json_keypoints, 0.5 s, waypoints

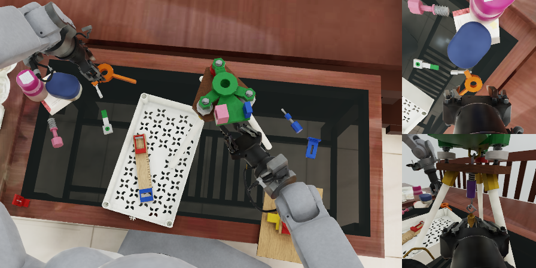R 471 105 117, 46 84 -28, 88 -48 0, 19. L 478 483 46, 20 -15 -97, 59 81 0, 69. Camera 120 -5 1193, 26 12 -96, 43 -90 0
{"right": {"points": [416.0, 4.3, 150.9, 453.9, 114.7, 117.0, 487.8, 96.3, 116.9]}, "left": {"points": [453.9, 501.4, 162.6, 504.3, 519.2, 46.2, 451.4, 447.3, 46.6]}}

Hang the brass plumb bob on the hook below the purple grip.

{"right": {"points": [414.6, 5.9, 147.3, 444.4, 120.5, 113.2, 493.6, 94.1, 113.2]}, "left": {"points": [453.8, 501.7, 162.5, 504.2, 519.7, 46.1, 451.1, 447.3, 46.6]}}
